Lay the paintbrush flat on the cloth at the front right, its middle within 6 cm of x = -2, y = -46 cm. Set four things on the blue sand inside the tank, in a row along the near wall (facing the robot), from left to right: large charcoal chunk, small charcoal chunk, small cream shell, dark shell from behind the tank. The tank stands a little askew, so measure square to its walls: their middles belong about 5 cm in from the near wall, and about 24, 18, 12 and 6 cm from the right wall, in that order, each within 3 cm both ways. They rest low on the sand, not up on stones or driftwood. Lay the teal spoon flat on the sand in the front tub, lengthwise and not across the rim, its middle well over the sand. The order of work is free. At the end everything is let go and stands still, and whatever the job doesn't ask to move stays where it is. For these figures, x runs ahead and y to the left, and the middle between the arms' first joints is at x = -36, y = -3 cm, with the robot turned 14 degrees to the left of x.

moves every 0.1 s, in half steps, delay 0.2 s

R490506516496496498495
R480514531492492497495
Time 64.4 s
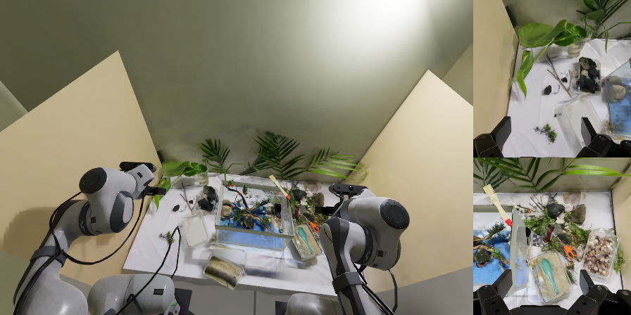C547 R599684342504588548600501490088e568638195 L415684361505588547600497494088e420637211

R465522554486486493486
R454526575482482492490
R457520578483482493493
R456522586481480493490
R456522592481480493489
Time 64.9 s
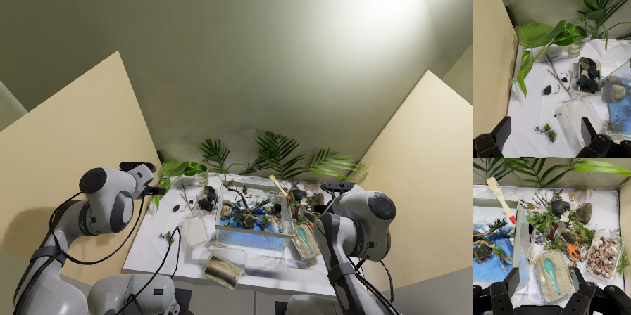C547 R594688346503590543600498496073e570633200 L415684361505588547600497494088e420637211

R456522595481478493491
R451524599478476493489
R451526602478474493489
R453526600478474493492
R453526600476474494492
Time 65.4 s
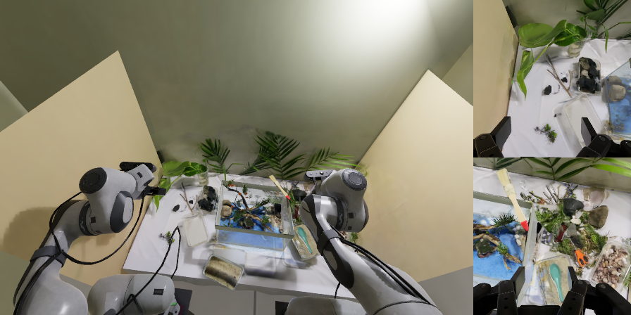C547 R586693359502594533600495508055e575620218 L415684361505588547600497494088e420637211

R453526600476472494492
R453526598475472496492
R451526596475472496495
R450526595473472497500
R450524592475472498500
